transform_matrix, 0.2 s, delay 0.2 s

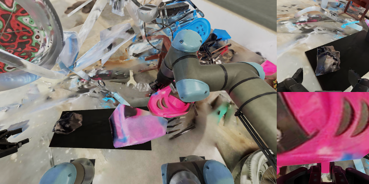R 380 -114 225, 6 13 -99, -43 90 10, 18. L 181 543 146, 53 -55 -64, -56 -80 22, 88. Camera 80 -11 759, 47 -1 -88, -2 -100 0
right matrix: -0.903 -0.425 0.063 0.380 -0.414 0.900 0.135 -0.114 -0.114 0.095 -0.989 0.225; gripper: 0.018
left matrix: 0.636 -0.558 0.533 0.181 -0.242 -0.800 -0.549 0.543 0.732 0.220 -0.644 0.146; gripper: 0.088

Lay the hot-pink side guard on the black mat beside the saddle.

right matrix: -0.670 -0.741 0.034 0.378 -0.734 0.669 0.114 0.072 -0.107 0.051 -0.993 0.220; gripper: 0.000
left matrix: 0.637 -0.558 0.532 0.181 -0.242 -0.800 -0.549 0.543 0.732 0.221 -0.645 0.146
